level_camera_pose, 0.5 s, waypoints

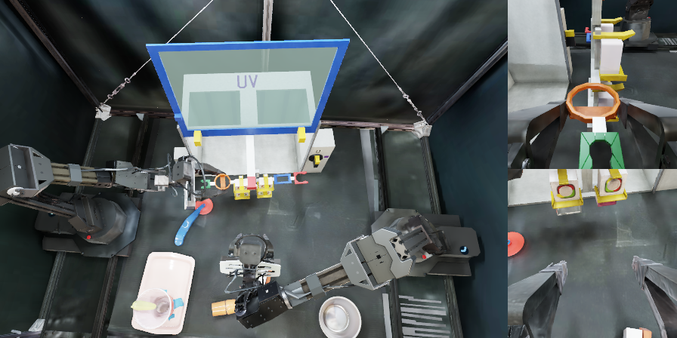R 2 855 157, 6 48 87, 100 -1 -7, 58. L -85 839 313, 96 26 7, 7 4 -100, 45. Camera 1000, 1 92 39, 100 -1 0
R501714289506548587600499493058 L479710328596526507507504400045

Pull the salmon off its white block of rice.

R503723275512560579599500485059 L479710328596526508507504400000
